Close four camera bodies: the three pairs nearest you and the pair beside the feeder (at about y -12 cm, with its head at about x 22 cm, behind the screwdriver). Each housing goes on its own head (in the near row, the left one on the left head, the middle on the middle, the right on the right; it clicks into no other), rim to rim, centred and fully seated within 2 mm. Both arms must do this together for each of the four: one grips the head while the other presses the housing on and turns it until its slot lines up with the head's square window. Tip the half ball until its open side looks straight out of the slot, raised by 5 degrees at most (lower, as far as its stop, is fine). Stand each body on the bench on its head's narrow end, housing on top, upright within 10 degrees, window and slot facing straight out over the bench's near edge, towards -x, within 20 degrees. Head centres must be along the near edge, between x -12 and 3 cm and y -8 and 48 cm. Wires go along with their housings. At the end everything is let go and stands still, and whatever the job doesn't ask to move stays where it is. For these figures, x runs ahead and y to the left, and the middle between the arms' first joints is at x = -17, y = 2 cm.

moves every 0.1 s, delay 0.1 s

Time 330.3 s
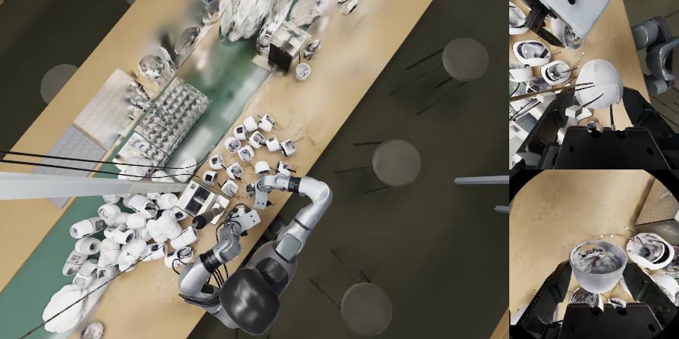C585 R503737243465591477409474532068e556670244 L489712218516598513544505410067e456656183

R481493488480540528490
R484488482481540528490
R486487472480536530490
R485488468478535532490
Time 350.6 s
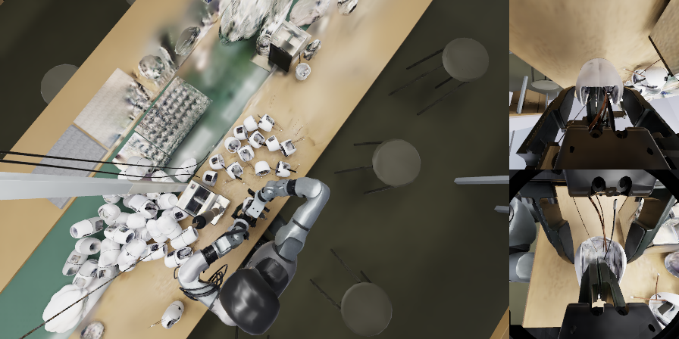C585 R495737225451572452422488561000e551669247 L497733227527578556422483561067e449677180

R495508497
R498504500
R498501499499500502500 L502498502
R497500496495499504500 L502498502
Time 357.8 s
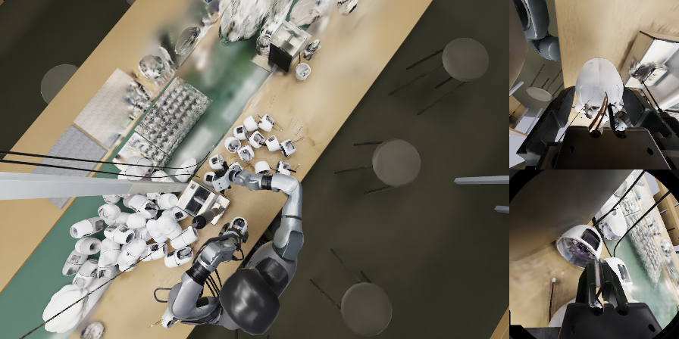C585 R459736264424564513472450582004e536687250 L485712209513597520409504542067e452649173

R519489492499504501497
R525486490499505502497
R534487485499505502497
R538488479499504502497
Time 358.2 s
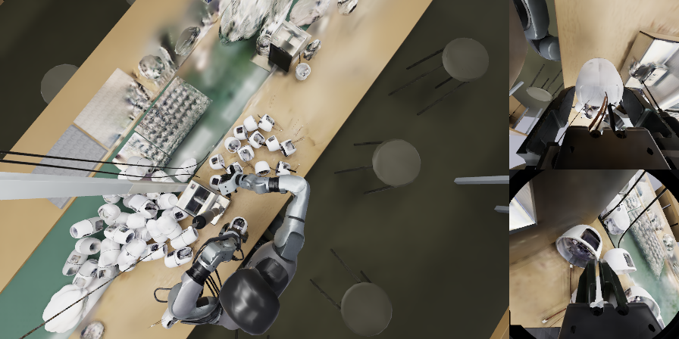C585 R468734260425564515475452584004e543683249 L485712209513597520409504542067e452649173

R540495475499502502497
R537498474498500504497
R530503476498498505497e521487489
R525506480499497504497e516493491
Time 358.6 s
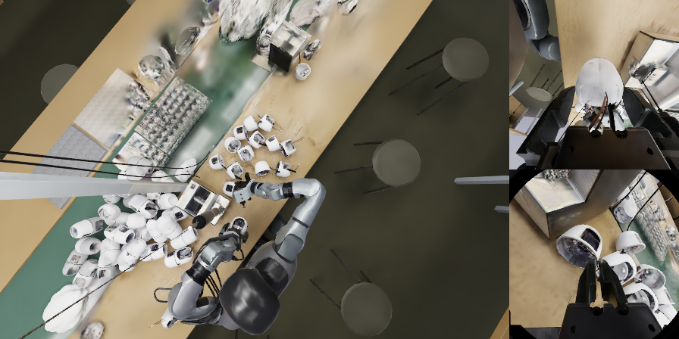C585 R485737250425565514477455586004e553676246 L485712209513597520409504542067e452649173

R511502490501497503497
R503498498502498502497
R500499502501500501517
R501501502501501501517
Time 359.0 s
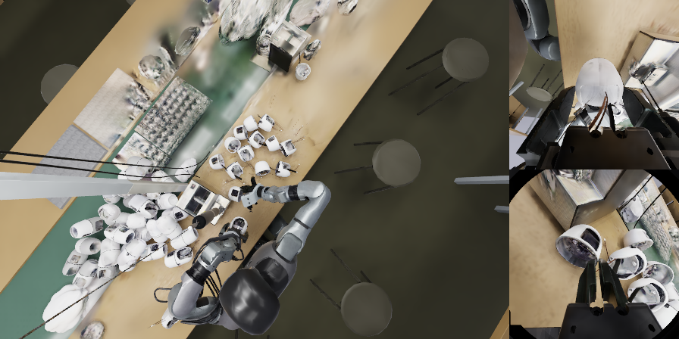C585 R486736248423563512476454586007e556675245 L485712209513597520409504542067e452649173

R506498503501501500512
R510495503
R515491501
R516487498
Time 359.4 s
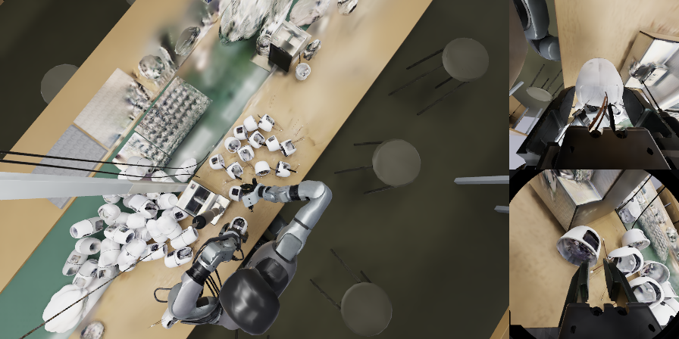C585 R489734248423563513475453585019e555670244 L485712209513597520409504542067e452649173

R508482501504497499500
R497476502508493499500
R475481507517483498500
R460489512525475496500
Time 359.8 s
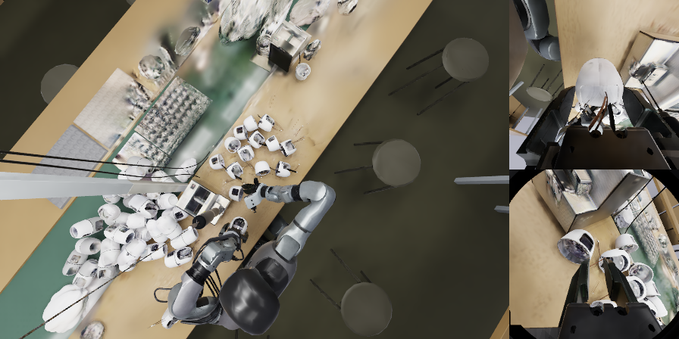C585 R486727248421561509467447578019e553667245 L485712209513597520409504542067e452649173

R454499518533470493500
R461505525539470490500
R476510520538470485500
R488513518538469482500
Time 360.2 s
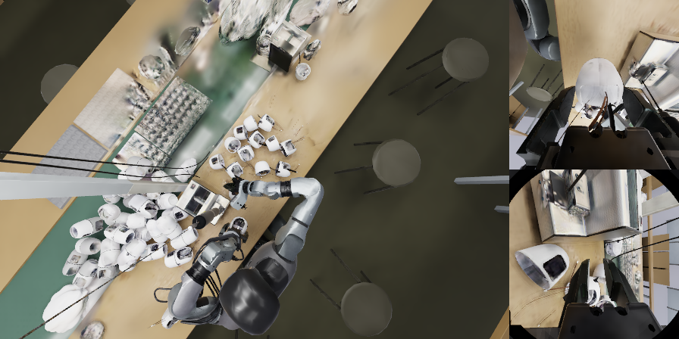C585 R468724251423563502441427533019e548677248 L485712209513597520409504542067e452649173

R501512509534466479500
R508510505531465477500
R516510500528464475540
R519508499526463475540e485496504
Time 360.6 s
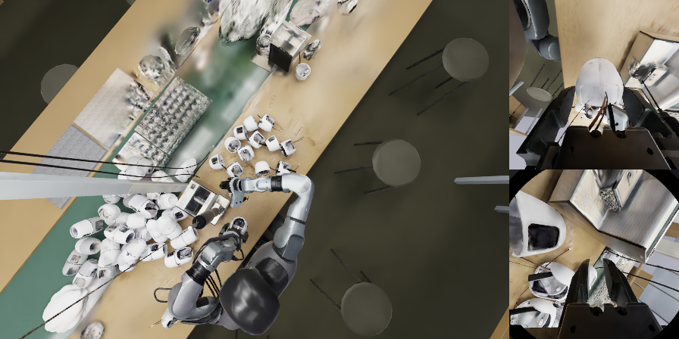C585 R468726251443582498422446469042e540677251 L485712209513597520409504542067e452649173

R522506495522461475540
R522502495520460476530
R522497493518458477518
R526500490516458475506
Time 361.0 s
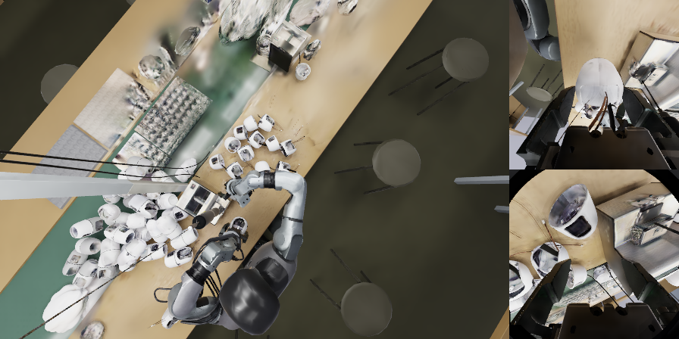C585 R473726247465594498437475426080e532674252 L485712209513597520409504542067e452649173

R528499488513458475500
R529499486511458475500
R524508487506467480500
R518516490502476485500
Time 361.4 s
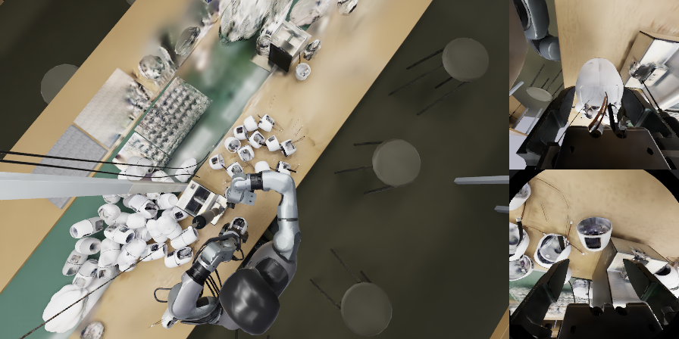C585 R480725241491600502480500402081e523672252 L485712209513597520409504542067e452649173

R511514497501489491500
R506506502501496496500
R503502503
R501500502
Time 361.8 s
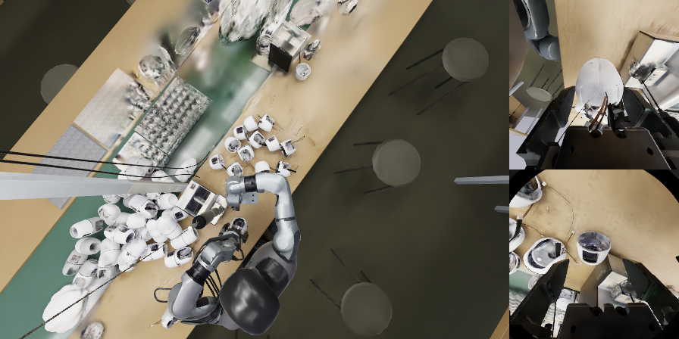C585 R483729241499600503491503400081e520674252 L485712209513597520409504542067e452649173

hold
hold
hold
hold
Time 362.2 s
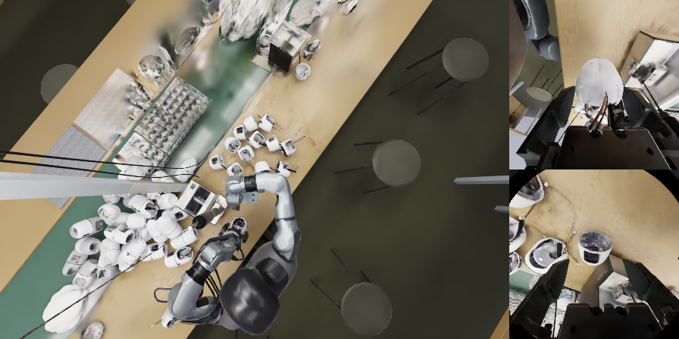C585 R483729241499600503491503400081e520674252 L485712209513597520409504542067e452649173

hold
hold
hold
R500506504494507501500
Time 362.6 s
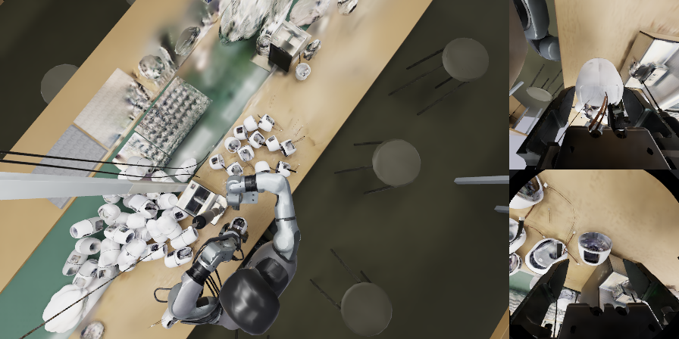C585 R483729241499600503490502401081e520675252 L485712209513597520409504542067e452649173

R499512509488514503500
R498521510491512503500
R495525507497507503500
R494526501
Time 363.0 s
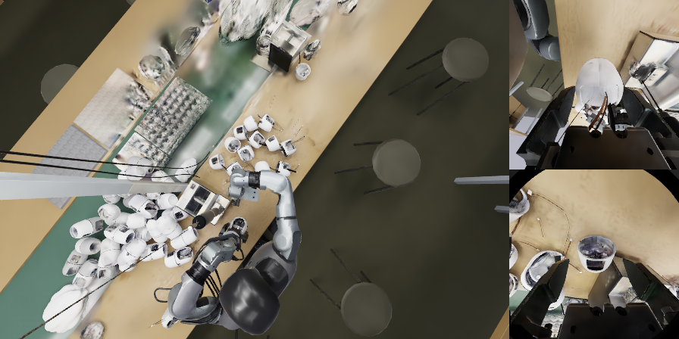C585 R483736242497599490477490403081e522680252 L485712209513597520409504542067e452649173

R494525501
R494520502e497505498
R495517502e497501499
R498511503502499501495
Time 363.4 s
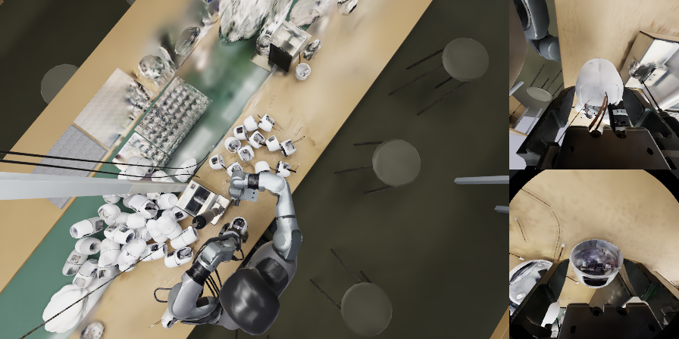C585 R482743242496599491476490403081e521684251 L485712209513597520409504542067e452649173

R499506501501499501495
R499502500501499501460
R499501500501499500460
R499501500501499500460
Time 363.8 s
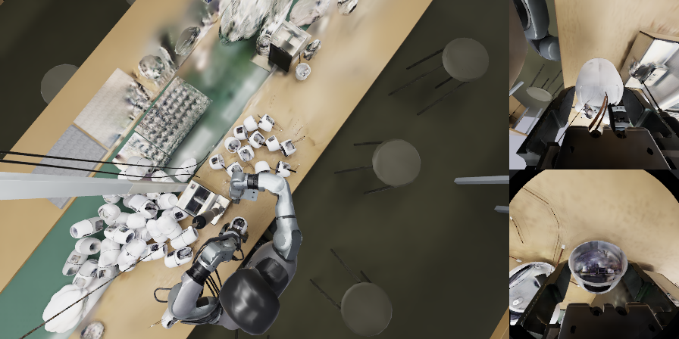C585 R482744242495599491477490403069e521684251 L485712209513597520409504542067e452649173

R500501500501499500460
R506486500499502500460e507485504
R512472500497504500490e514475506
R516464491484517500490
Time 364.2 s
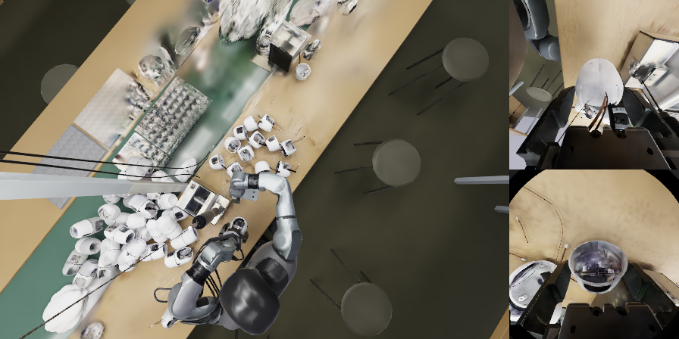C585 R484740244495600492474491404069e524681252 L485712209513597520409504542067e452649173

R516465484475528499490
R510475481467537496490
R504486478463540494490
R500494479461541490490
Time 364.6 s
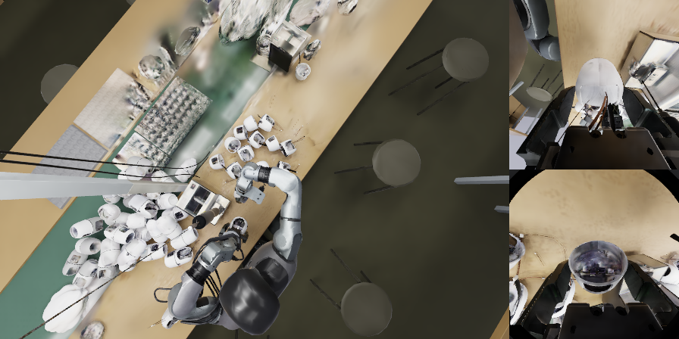C585 R489732238491592462441465428069e530675253 L485712209513597520409504542067e452649173

R501497481461540486490
R501500480461540484490
R502502477461539482490
R501503475466540478490
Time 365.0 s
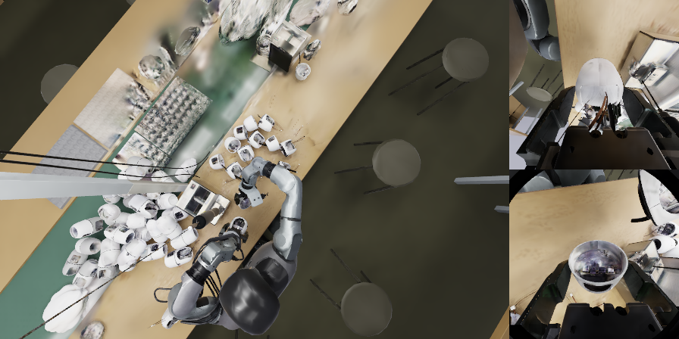C585 R491733231482570431410459482069e532677252 L485712209513597520409504542067e452649173

R497502474470540473490
R496507467473541474490
R496514461474543477490e523504495
R493510462482533484490e518505496
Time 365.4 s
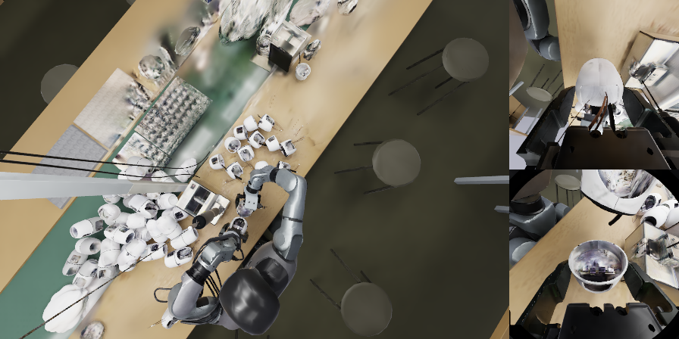C585 R491736220463553424408491538069e537678252 L485712209513597520409504542067e452649173

R486500465489521491490
R486494481496509498490
R495497491498504499490
R499498498
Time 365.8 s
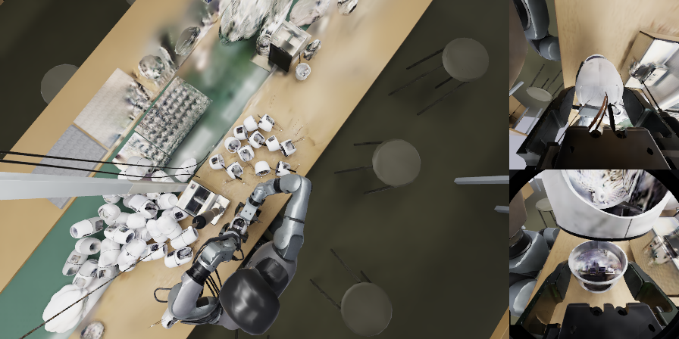C585 R488737212453550427416501554069e540679251 L485712209513597520409504542067e452649173

R500498498
R500498499
hold
hold
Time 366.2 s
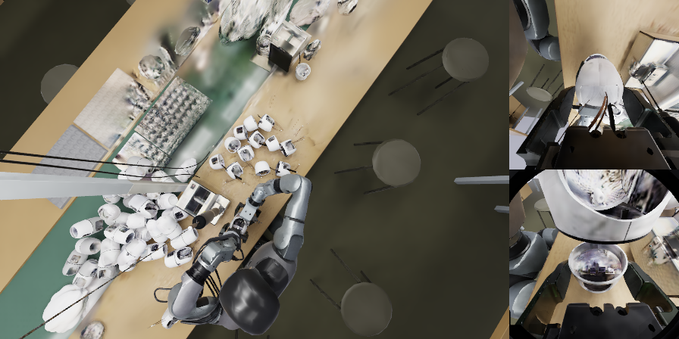C585 R487736212453550427416501555069e540679251 L485712209513597520409504542067e452650173

L501509501503501500490
L502517501506502499490
L503519502507502499490
L502515504506502500490
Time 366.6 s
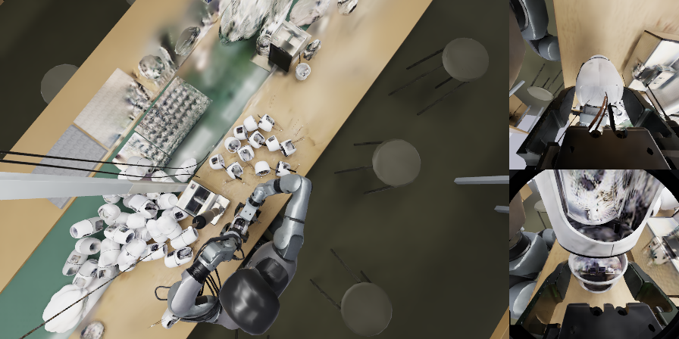C585 R487736212453550427417501555069e540679251 L486717209515596524410504543067e450653174

L502513505503501501490
L502513504
L502512504501501501490
L501512503501502501490
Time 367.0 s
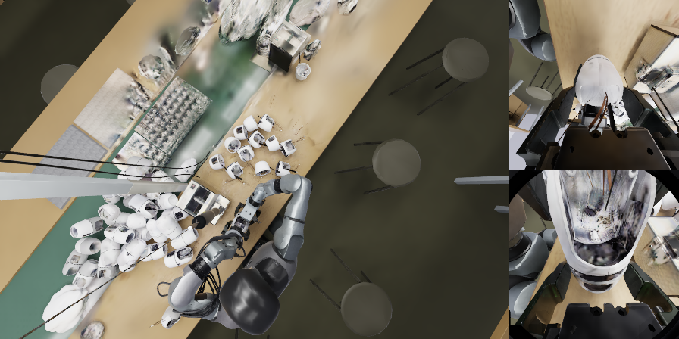C585 R488736212453550427417502555069e540679251 L487721211515595526410502544067e449657175

L501510502502507502490
L500508501502511503490
L500504500502516505490
R499498498 L500502500503520505490
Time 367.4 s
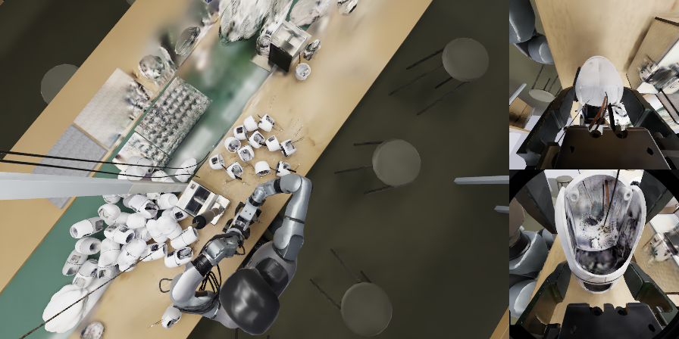C585 R488737213453551428417502556069e540679251 L488723211515595526415499553067e449658176

R499497498 L500500499502514504490
R499497498 L499499499501507502490
R499497498 L500499498500503501490
R499498498
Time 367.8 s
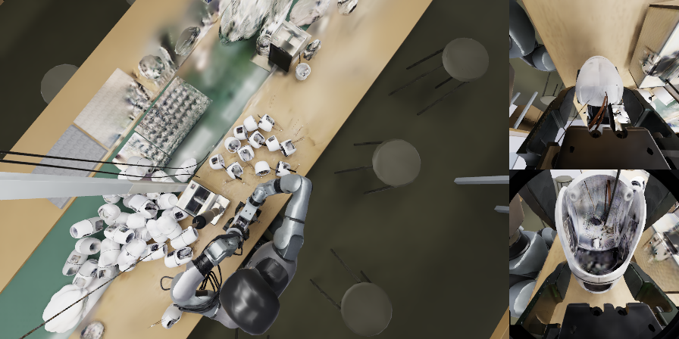C585 R488737213453551428417502556069e540679251 L488723211516595526421496562067e450658177

R499498498
R499499499
R499499499
hold
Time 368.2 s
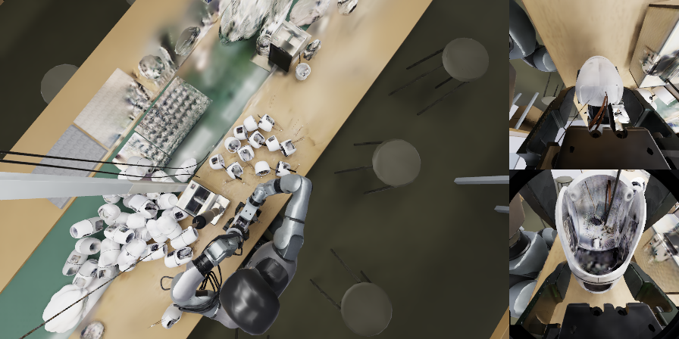C585 R488737212453551428417502556069e540679251 L488723211516595526422496563067e450658177

hold
hold
R500499500500500500514
R500499500500500500514
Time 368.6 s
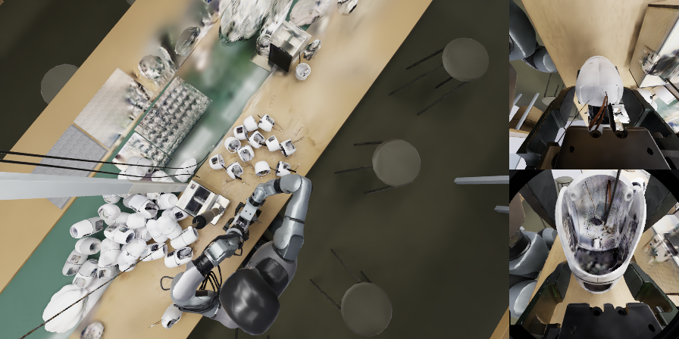C585 R488736212453550428417502555070e540679251 L487723211516595526422496563067e450658177

R500500500500500500512
R504512506502502494500
R504511505502502495500
R504507503501501496500
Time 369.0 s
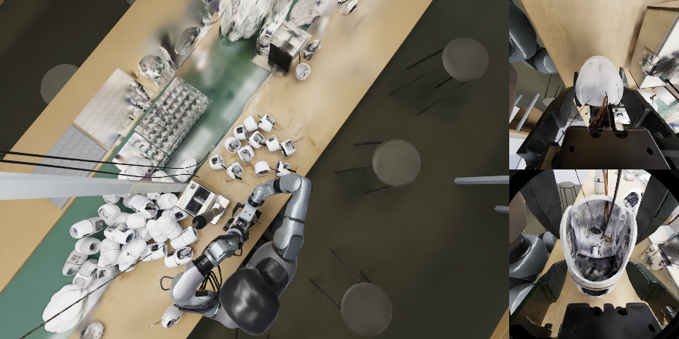C585 R487735211453548426416501554081e540679251 L487723211515596525423495563067e450658177

R503504502
R502501502
R501500503
R508492513
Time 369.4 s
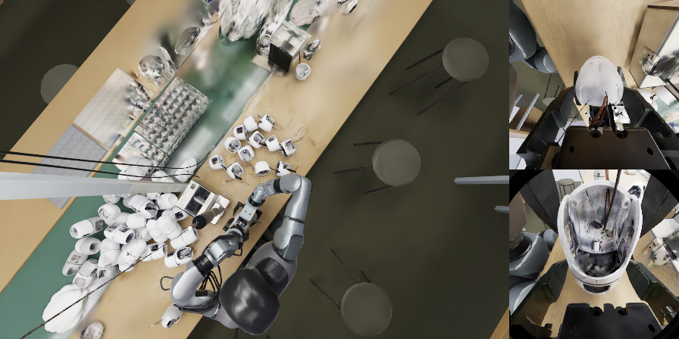C585 R488736213454550427416502555081e542677251 L487723211515595526423495563067e450658177

R515485524
R525477541502502498500 L500499501501486495490
R531474551503502497500 L501498503502472489490
R535482561508504491500 L502497502500458481490
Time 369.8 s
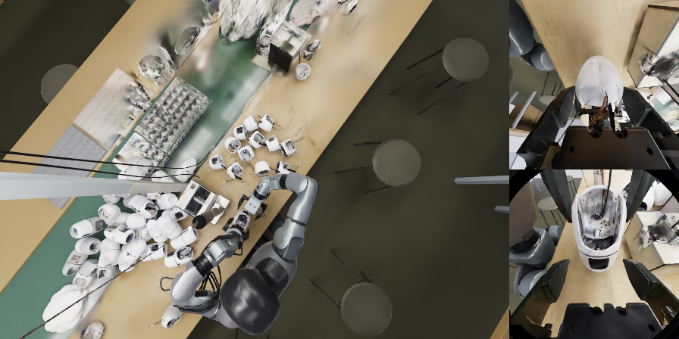C585 R498729227455555430418505557081e546671249 L487723212517593532411501546067e447660174

R536491565512505486500 L502496502499453478490
R539497571519508480500 L500495502497450475490
R540499574523510478500 L501495502496451474490
R542497575525512476500 L499495501493452473490
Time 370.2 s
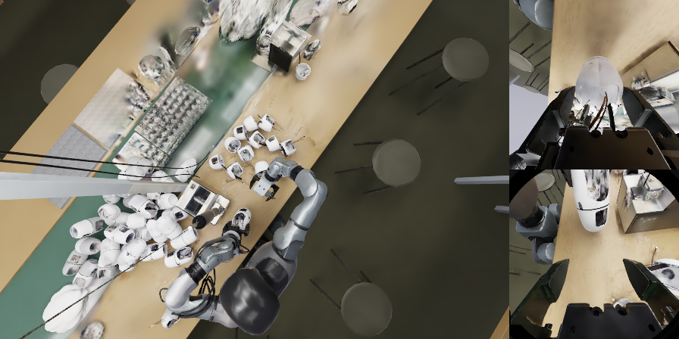C585 R509728248463574444424509564081e549664247 L486722213521589539403525495067e443666167

R545495575526513474500 L498492502493452472490e491526478
R548492575527516473500 L496492500491453472490e493526479
R550491575528518472500 L495490500490454472490
R549494571527519474500 L491489498487455473490
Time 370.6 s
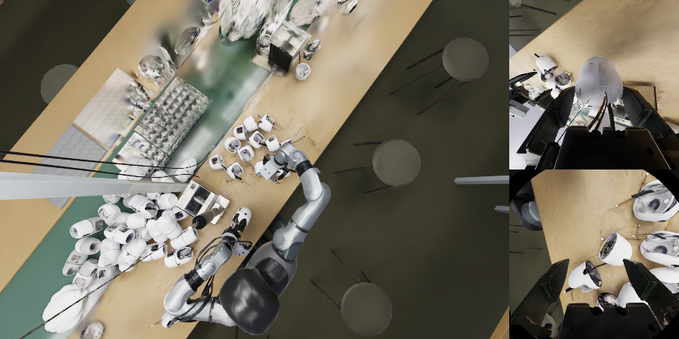C585 R524726272483595475438509578081e550662246 L485721213526586544436550441067e440674159

R548496568526520476500 L489490496484455472490
R536504552521515483500 L487492492481456473490
R527509539516511488500 L486492490480456474490
R517507522510506494500e499512503 L483492487479456475490
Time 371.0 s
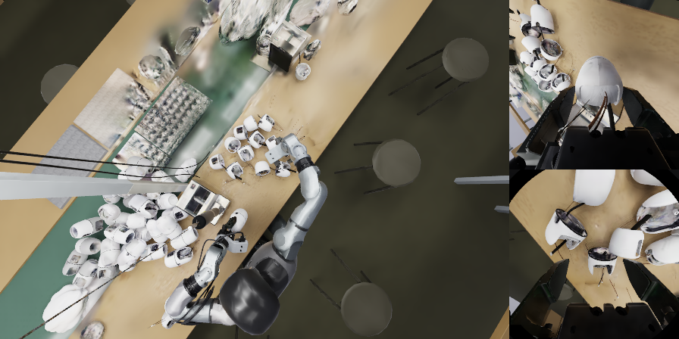C585 R535727290502600500453500588081e548664247 L480719210530586541496544410067e439678155

R512502512505504496500e502508501 L482492484479456475490e500512490
R503495509504502500500 L480493478479456475490e501514484
R495492509504500502500 L478493475480455475490
R501495506 L473494464482455476490
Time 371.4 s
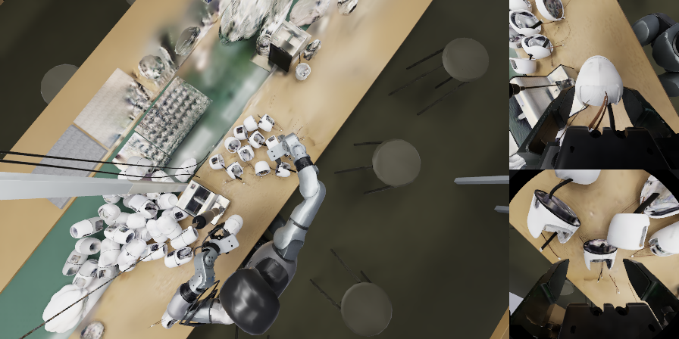C585 R537729292504600503455499589081e548666248 L472717201537586535561507421067e441682145

R504497504 L470495455483455476490
R504497504 L464496444481454481490
R503498503 L463494440479455485490e523467441
R502499501 L460494436476456491490e529452449
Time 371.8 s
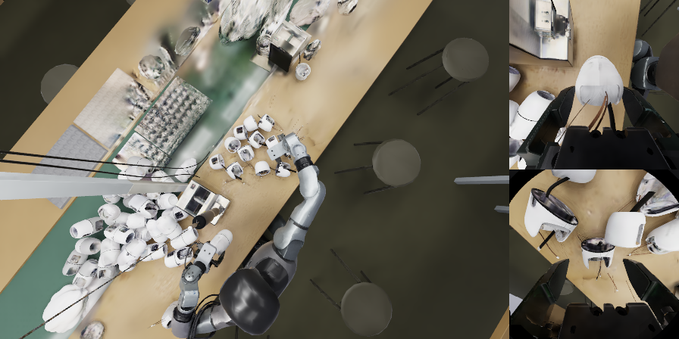C585 R538728293505600505456498590081e548666248 L461718182536587534590477464067e446679131

R500500500 L459495435475456495490
L461497437477457499490
L458498435476456502490
L456501436478456507490
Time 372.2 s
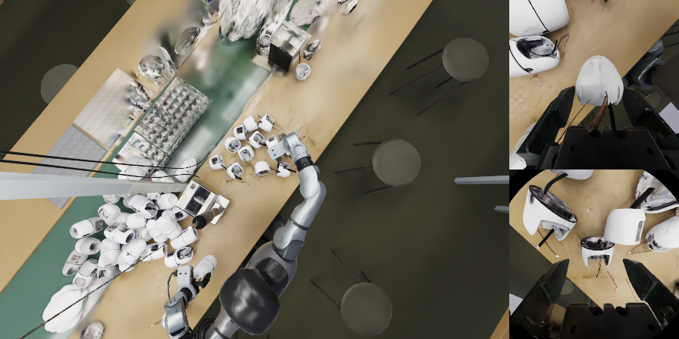C585 R538728293505600505456498590081e548666248 L446717157521596518594475525067e455663119

L457506436479456508490
L464515441482461508490
L471522450486467507490
L482524468492479506490
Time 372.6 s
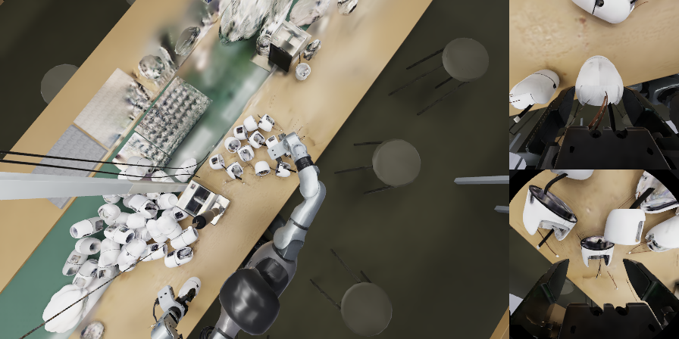C585 R538728293505600505456498590081e548666248 L433721138507600503573493568067e459658119

L490525483496488504490
L497517494499496501490
L499508496
L499501496
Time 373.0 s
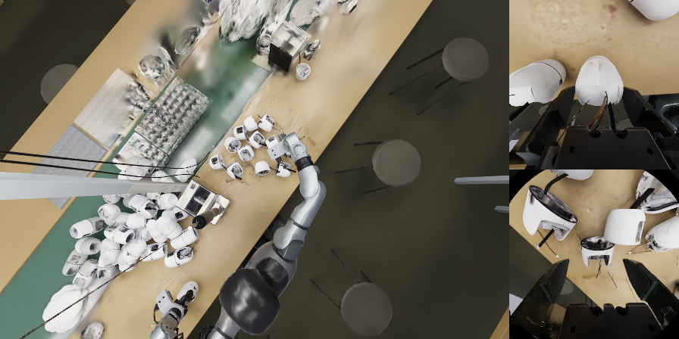C585 R538728293505600505456498590081e548666248 L431727135504600501567497574067e458659119

L499500496
L500500496
L499500496
L499500497
L499499498
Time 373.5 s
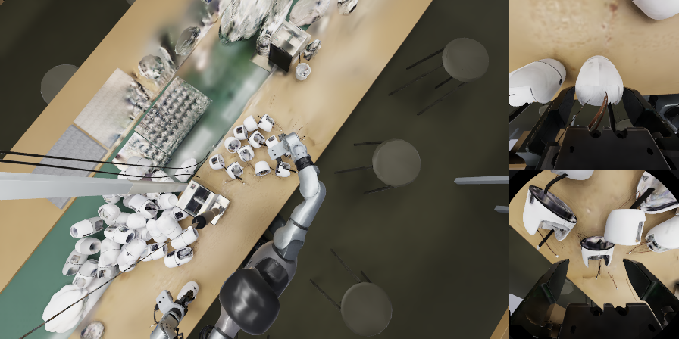C585 R538728293505600505456498590081e548666248 L431727134504600501567497574067e458659119

hold
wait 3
R500509501501501500500 L500504500
R500517503501502500500 L500507500
R502524503 L500506501500500500515
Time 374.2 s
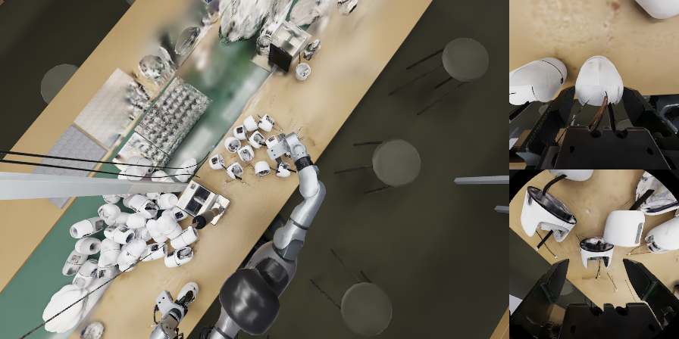C585 R537731293504600505456497590081e547668248 L430728134503600499566499575067e458659119

R504527503 L501504501500500499515
R506523503 L501502501501500499513
R505519503 L501500502
R505515503 L501486502
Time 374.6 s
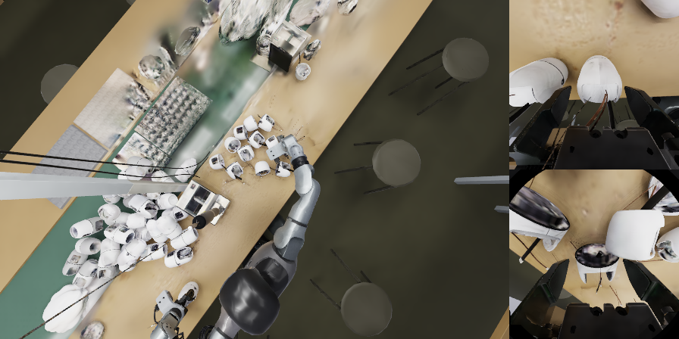C585 R538741294504600505457497590081e545673250 L431728134504600500566497575081e459659119

R503514501 L501472500
R503508501501500499495 L495462514505507501500
R504503501501500499495 L490462528510514501500e494510499
R504501500500500499460 L483487547516524504500e485524500
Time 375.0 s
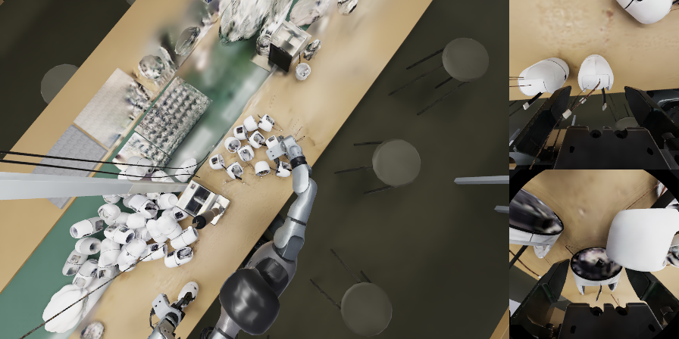C585 R538743295504600506457496590077e544676250 L430718138504600506572492569081e458659119

R504500499500500499460 L479511558520530506500
R503500499500501499460 L493519563523537504500
R503500498499500499460 L507514565524542503500
R505486496499499499460 L529496563526544500500
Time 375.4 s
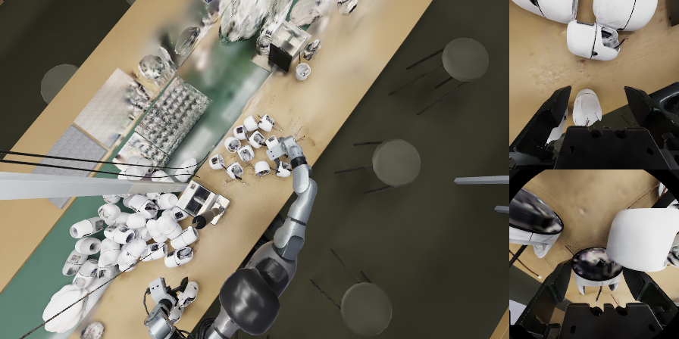C585 R538743295504600506457496590069e545674250 L425721159507595531592483534081e454666120

R507472493499497499490 L545484561527545497500
R499459481495483500490 L557477554528542496500
R493451475492472500490 L562474553531540495500e499509498
R481459468488458501490 L568477550537537492500e501511496
